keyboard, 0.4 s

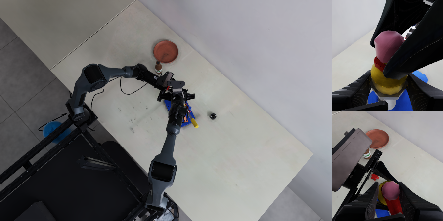R 51 1144 426, 2 71 70, 100 -1 -2, 35. L 52 1205 427, 84 38 -39, -42 1 -91, 56. Camera 1337, 0 96 27, 100 0 0

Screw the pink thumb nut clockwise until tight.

R> a2 r1 q8 x2 L> x41
